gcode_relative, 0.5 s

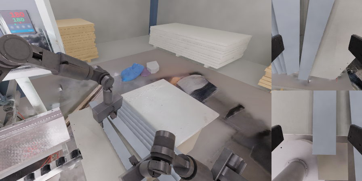R 327 16 99, 35 25 -90, 58 -82 0, 94. L 584 168 145, 17 14 -97, -75 67 -3, 94. Base. Camera 58 0 746, 81 1 -59, 0 -100 0

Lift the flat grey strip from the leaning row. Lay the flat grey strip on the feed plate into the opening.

T2 G91 G1 X-12.0 Y-12.1 Z-85.7 A0.7 B2.1 C-13.7 S93.7
